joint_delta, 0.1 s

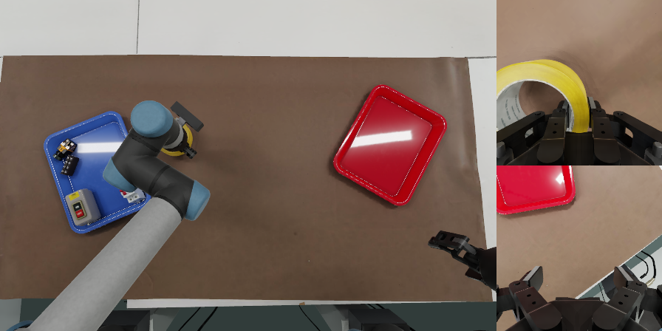R joints -204 -116 116 -88 -90 17, 328 -415 307, -2 0 -100, -65 -76 1, 85. L joints -211 -59 95 -126 -90 10, 612 200 56, -1 1 -100, -65 -76 0, 19. Camera 445 -2 876, 13 0 -99, -1 -100 0

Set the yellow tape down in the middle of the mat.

L499499497501500500481
